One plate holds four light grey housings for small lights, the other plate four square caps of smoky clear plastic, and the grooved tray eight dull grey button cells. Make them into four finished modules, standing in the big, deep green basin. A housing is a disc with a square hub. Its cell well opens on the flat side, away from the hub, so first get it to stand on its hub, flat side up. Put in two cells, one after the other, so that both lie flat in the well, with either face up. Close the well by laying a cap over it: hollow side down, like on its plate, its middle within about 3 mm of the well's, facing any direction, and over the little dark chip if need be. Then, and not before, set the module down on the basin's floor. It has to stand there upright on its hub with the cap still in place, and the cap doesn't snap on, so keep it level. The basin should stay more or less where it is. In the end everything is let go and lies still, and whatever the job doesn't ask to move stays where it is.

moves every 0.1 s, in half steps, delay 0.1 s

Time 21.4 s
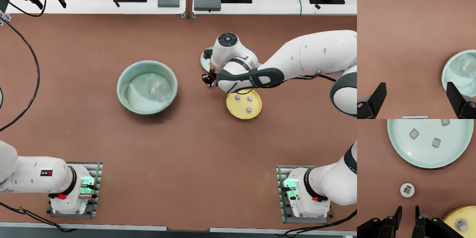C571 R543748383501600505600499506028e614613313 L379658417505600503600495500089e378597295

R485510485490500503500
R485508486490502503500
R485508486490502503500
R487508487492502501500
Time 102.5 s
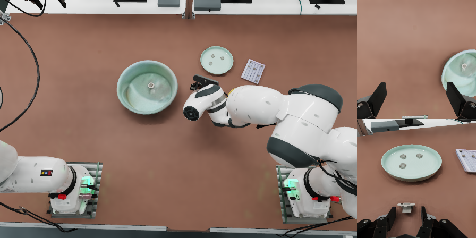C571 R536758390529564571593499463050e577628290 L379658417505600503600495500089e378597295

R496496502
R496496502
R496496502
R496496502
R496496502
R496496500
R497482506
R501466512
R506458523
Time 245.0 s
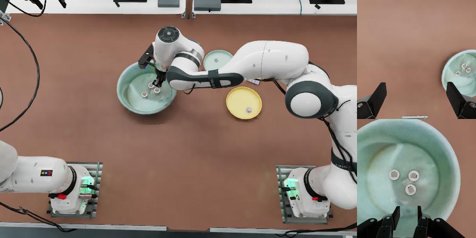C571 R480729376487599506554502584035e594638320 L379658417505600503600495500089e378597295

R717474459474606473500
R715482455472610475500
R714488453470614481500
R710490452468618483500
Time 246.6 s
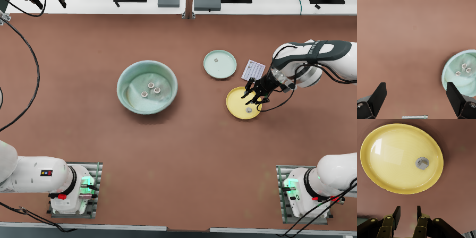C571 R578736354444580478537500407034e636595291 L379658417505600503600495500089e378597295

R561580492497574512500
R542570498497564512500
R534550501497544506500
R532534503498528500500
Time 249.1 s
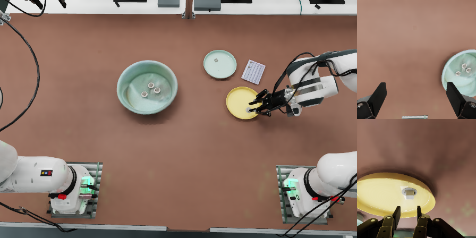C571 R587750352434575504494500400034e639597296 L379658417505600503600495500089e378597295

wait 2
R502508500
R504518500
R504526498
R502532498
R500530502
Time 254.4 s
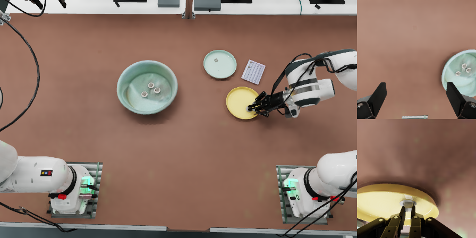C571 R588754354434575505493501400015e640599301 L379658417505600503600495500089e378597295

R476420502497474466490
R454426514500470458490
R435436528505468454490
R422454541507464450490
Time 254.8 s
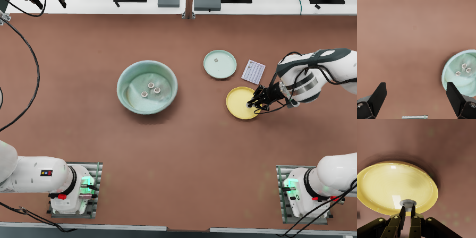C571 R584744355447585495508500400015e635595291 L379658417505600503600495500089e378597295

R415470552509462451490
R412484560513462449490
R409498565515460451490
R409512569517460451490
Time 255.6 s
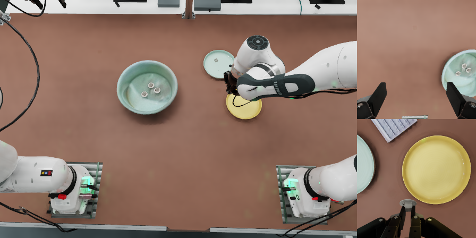C571 R558736368500600502552502414015e623599296 L379658417505600503600495500089e378597295

R413526584533458449490
R417530584537458451490
R421532587541460456490
R429540583542462460490
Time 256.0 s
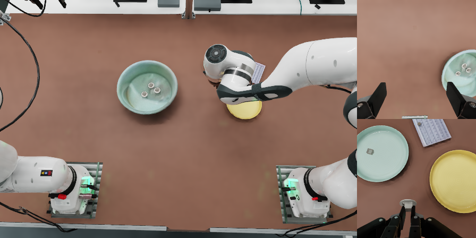C571 R543737376520595522571501430015e611607302 L379658417505600503600495500089e378597295

R438544580544464462490
R451550572544466466490
R459552566543466470490
R474554556543470474490
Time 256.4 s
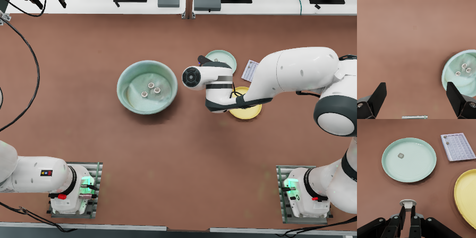C571 R533741384528584546585500447015e599615304 L379658417505600503600495500089e378597295

R485552549542472478490
R494544540538476482490
R499536534536478485490
R503534528525486488490
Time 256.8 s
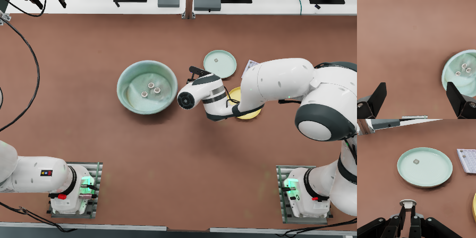C571 R529748388527571565592500462015e591621303 L379658417505600503600495500089e378597295

R510536523517494494490
R512538521511498495490
R512538523508500497490
R510536523508500499490
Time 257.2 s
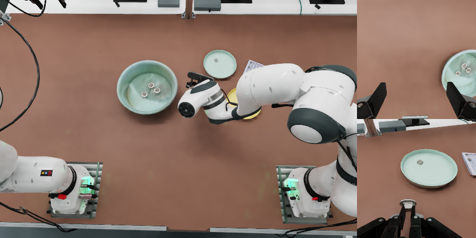C571 R529752388526567570594499466015e588624303 L379658417505600503600495500089e378597295

R506534523508500499490
R502530522508500501490
R500526522508500501490
R500524524508500501490
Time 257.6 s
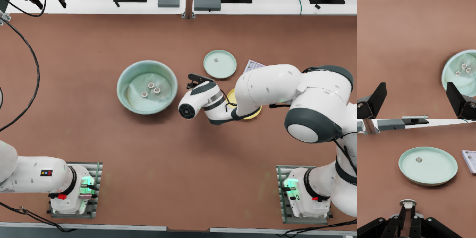C571 R530755388527567570594499466015e587625304 L379658417505600503600495500089e378597295

R502522524508500499490
R502520522508500499490
R502518522508500499490
R502514522508500501490
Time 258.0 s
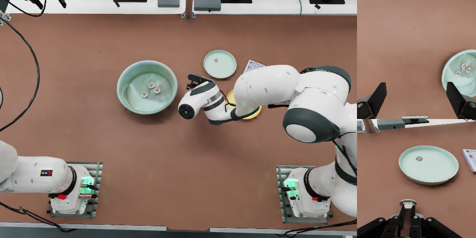C571 R530756388527567570594499465015e587626304 L379658417505600503600495500089e378597295

R504514522508500501490
R504512522508500499490
R504514522508498499490
R504514520508498499490
R504514520508500499490
R506514521506500499490
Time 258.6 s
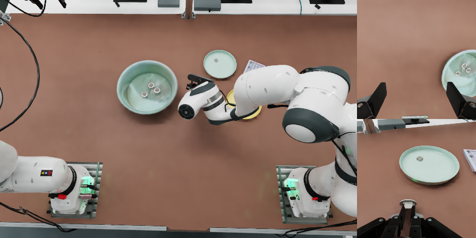C571 R529756388526566570594499466015e587626304 L379658417505600503600495500089e378597295

R506514521506500501490
R506514521506500501490
R506514521506500501490
R504514520506500501490
R504514520506500501490
R504514519
R502512516
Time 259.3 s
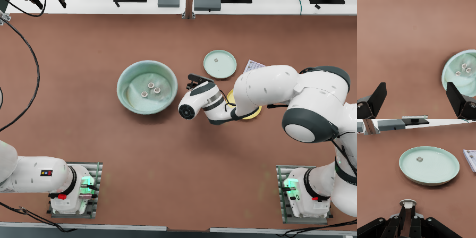C571 R530756389527566571594499466015e587627304 L379658417505600503600495500089e378597295

R503512514
R503512512
R501508508
R501504506
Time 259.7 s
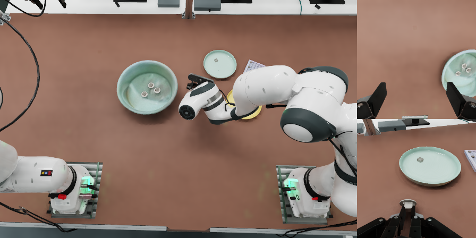C571 R530757390526565572594500466015e586628305 L379658417505600503600495500089e378597295

R502504504
R504504504
R504504504
R504504504
R504504504
R504504504502500498535
R504504504500500498535
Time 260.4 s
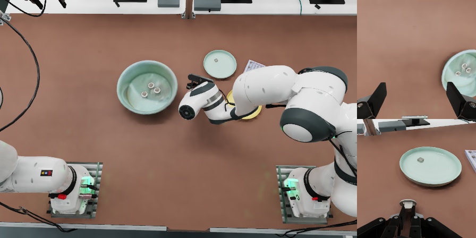C571 R530757390526564572594500466015e586628305 L379658417505600503600495500089e378597295

R502504502500500500535
R502504502500500500525
R502502502500500500513
hold
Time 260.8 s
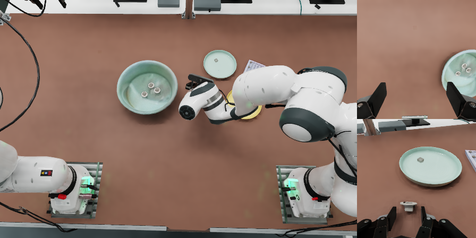C571 R530757391526564572594500466049e586628305 L379658417505600503600495500089e378597295

hold
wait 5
R498486500
R496474500
R501464510
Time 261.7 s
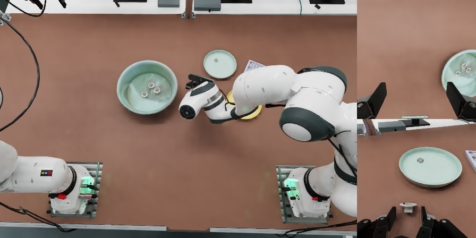C571 R530757391526564572594500466050e586628305 L379658417505600503600495500089e378597295

R510458519
R516462522
R518468520
R513476509498498496460
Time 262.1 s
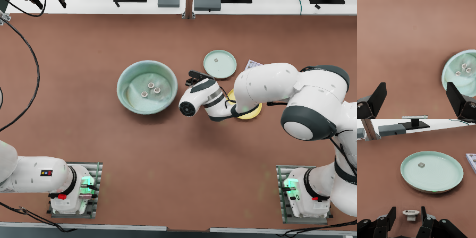C571 R530754395526564573594502465050e587627306 L379658417505600503600495500089e378597295

R508482501496498496460
R503486494496496496460
R503486492496496496474
R503486492496496498489
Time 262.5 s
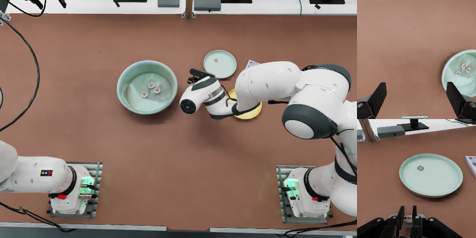C571 R531753396527564572593501464014e588627306 L379658417505600503600495500089e378597295

R503486492
R503486492
R503486492
R503486492
R503488492
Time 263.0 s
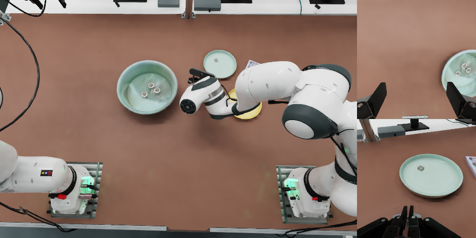C571 R531753396526564573594501465009e588627306 L379658417505600503600495500089e378597295

R505490492
R509496491
R509500491
R506504480
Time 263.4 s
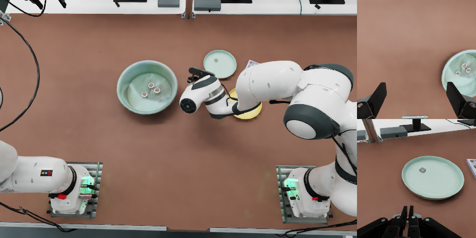C571 R530751396526564573594501466009e588626306 L379658417505600503600495500089e378597295

R503504472
R500504464
R498504460
R498502458
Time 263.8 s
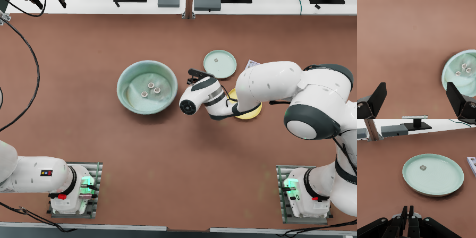C571 R529752394525564572595500467009e588626306 L379658417505600503600495500089e378597295

R498500456
R500498456502506498500
R503498454502508498500
R506496464502508498500
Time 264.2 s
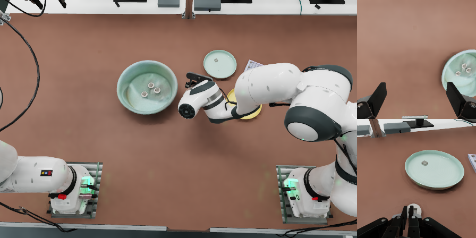C571 R527753390524565572595500469009e588626304 L379658417505600503600495500089e378597295

R511492473502508500500
R514488481502508500500
R517484486502510500500
R517484486489502505500
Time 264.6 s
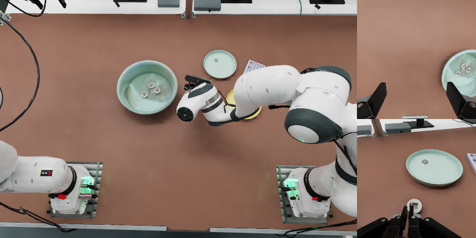C571 R526752387524564573595499469009e587625303 L379658417505600503600495500089e378597295

R518484482479496508500
R520486478463486510500
R524486476451480511500
R526486476441474512520
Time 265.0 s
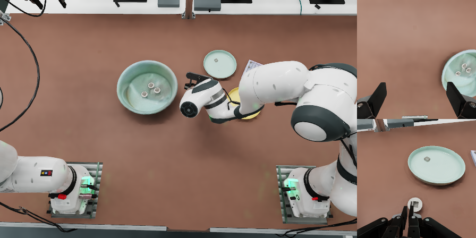C571 R525751386518572567597500474009e592621304 L379658417505600503600495500089e378597295

R527488474435470512520
R523490472431468509519
R517494472431468507507
R509498471433468505500
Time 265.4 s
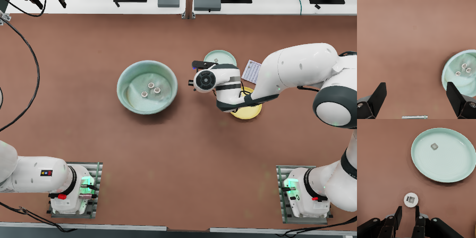C571 R529749384505591541600499490028e604616310 L379658417505600503600495500089e378597295

R503502470435468504500
R498506476444474500500
R490512481450478499500
R481518486464488500500
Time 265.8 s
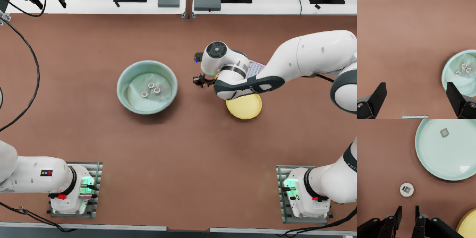C571 R532746381501599513600498508028e614616316 L379658417505600503600495500089e378597295

R477522490476494502500
R479522490484500502500
R483520490488502501500
R487516491490502501500
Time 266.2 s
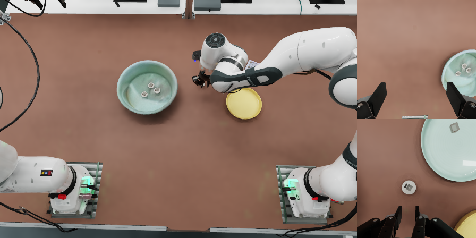C571 R531747381501600504599499513028e615619320 L379658417505600503600495500089e378597295

R489512491492504501500
R489512493492504501500
R489512493492504501500
R489512493492504501500
R489512493492504501500
R489512493492504501500
R491512493492502501500
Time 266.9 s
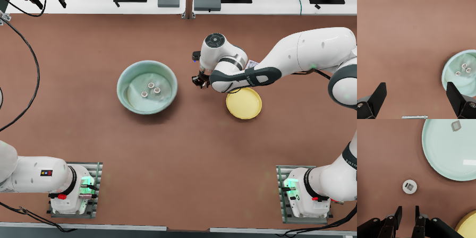C571 R531747381500600503599499512028e615620320 L379658417505600503600495500089e378597295

R492510495494502501500
R494506497
R496502500
R498500500
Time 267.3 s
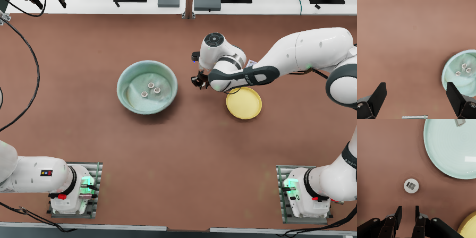C571 R530748380500600500599500511028e615621321 L379658417505600503600495500089e378597295

hold
hold
hold
hold
R515500508500504498500
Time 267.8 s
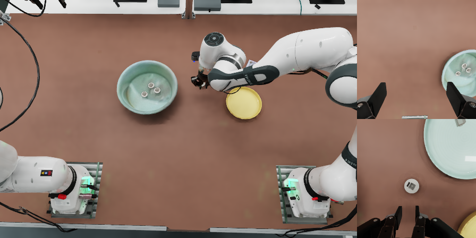C571 R530748380500600500599500511028e615621321 L379658417505600503600495500089e378597295

R532498517500508498500
R567498537500516500500
R599498556500522500500
R634498571502526500500
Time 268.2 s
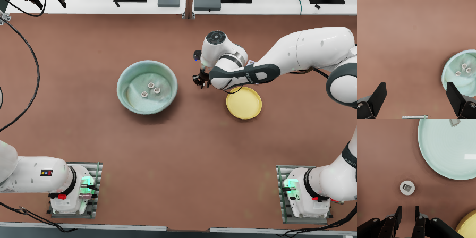C571 R533749382500600499600500507028e617621322 L379658417505600503600495500089e378597295

R655496578502528498500
R665492579504530498500
R667488575506530499500
R666486573506530499500
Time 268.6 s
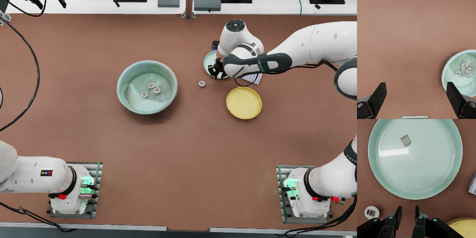C571 R554750396500600497600500493028e624621324 L379658417505600503600495500089e378597295

R664484568506530499500
R655486563506530499500
R645486560506530499500
R623488552504528500500
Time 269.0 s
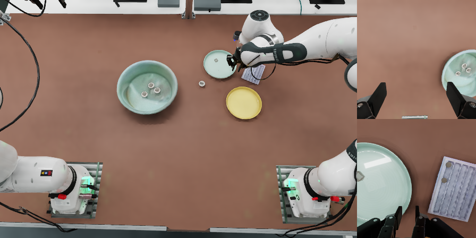C571 R577750408500600498597499477028e632620325 L379658417505600503600495500089e378597295

R606486547504526500500
R577492536504522498500
R556498528504520498500
R531512515504514498500
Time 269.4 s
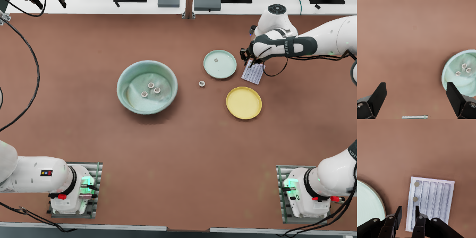C571 R593750415500600498594500465028e637620326 L379658417505600503600495500089e378597295

R515522508504510498500
R507528507504508498500
R503532506504508498500
R505528507506506499500
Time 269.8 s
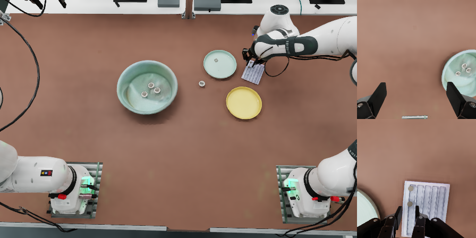C571 R595752416499600497593500463028e638621326 L379658417505600503600495500089e378597295

R505524509506506499500
R505518511506506497500
R507514511506506497500
R507510511506506497500
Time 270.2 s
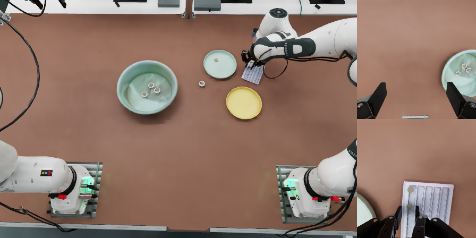C571 R595756415498600497593500462028e638622328 L379658417505600503600495500089e378597295

R507506511506506497500
R507504511506504497500
R507502511506504497500
R507502511506504497500
R507502511506504497500
R507502511506504497500
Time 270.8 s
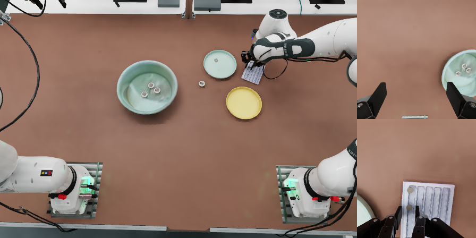C571 R595756415498600497593501462028e638623328 L379658417505600503600495500089e378597295

R507502509506504497500
R506502505504504496500
R504502500
R504500498
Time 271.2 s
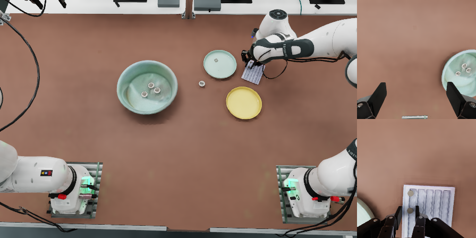C571 R595757417499600499592501460028e637623328 L379658417505600503600495500089e378597295

R506500499
R506500499
R506500499
R506500499
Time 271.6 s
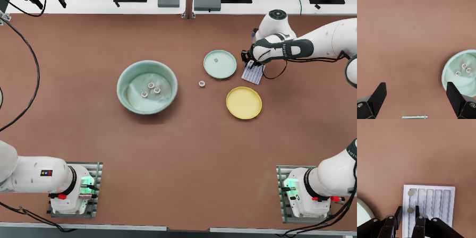C571 R595757417499600499592501460028e637623328 L379658417505600503600495500089e378597295

R506500499
R504500496
R502500496
R502500496
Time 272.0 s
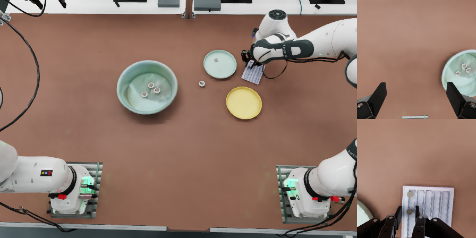C571 R595757417500600500592500460028e637623328 L379658417505600503600495500089e378597295

R502500496
R500498496
R500498496
R500498496
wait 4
R500498498500500500472
R500498498500500500472
R500498498500500500473
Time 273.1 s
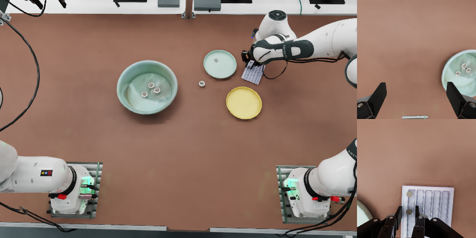C571 R595757417500600500592500460020e637623328 L379658417505600503600495500089e378597295

R500498496500500500488
R502498498500500500490
R502498498500500500490
R502498496500500500490
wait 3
R502498496
R500478496
R498460496
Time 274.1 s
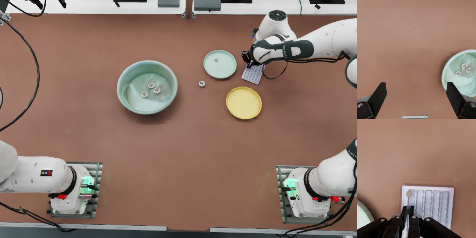C571 R595757417500600500592501460010e637622328 L379658417505600503600495500089e378597295

R464444482
R429436467
R381448444
R350462429
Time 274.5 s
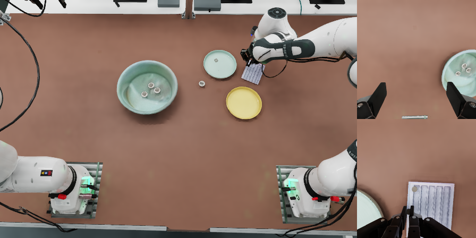C571 R591751416500600502592501460010e635620325 L379658417505600503600495500089e378597295

R335480423
R333490423494500499490
R336494428494500499490
R340494434
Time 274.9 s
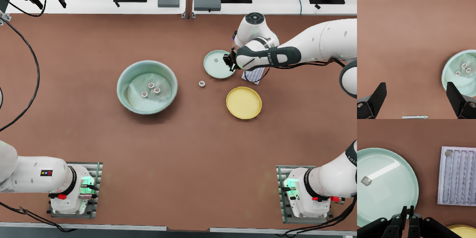C571 R566748405500600502592501461010e625618322 L379658417505600503600495500089e378597295

R347494445
R352496453
R371508467
R386518477
